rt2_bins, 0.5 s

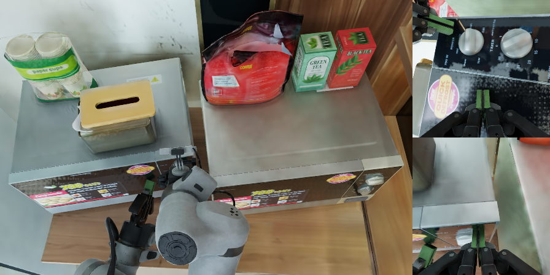R 493 459 264, 59 47 -66, 62 -78 0, 0. L 420 540 176, 92 23 32, 32 5 -95, 0. Camera 236 157 1122, 37 31 -88, 55 -83 -6

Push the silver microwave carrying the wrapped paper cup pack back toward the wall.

0 95 140 131 113 123 156 254 85 152 134 100 101 134 254
